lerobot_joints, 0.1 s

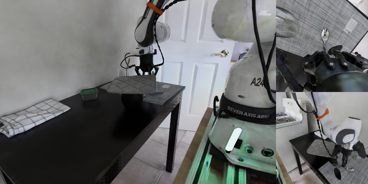R joints -47 23 16 -129 -21 150 -132, 460 -277 60, -3 -6 -100, -89 -45 5, 29. Camera 43 452 334, 51 -77 -37, -83 -55 0
{"j1.pos": -46.9, "j2.pos": 22.6, "j3.pos": 15.5, "j4.pos": -129.3, "j5.pos": -21.0, "j6.pos": 150.3, "j7.pos": -131.5, "grip.pos": 35}

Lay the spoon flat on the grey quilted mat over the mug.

{"j1.pos": -50.0, "j2.pos": 25.3, "j3.pos": 18.4, "j4.pos": -127.6, "j5.pos": -17.5, "j6.pos": 150.8, "j7.pos": -137.4, "grip.pos": 35}
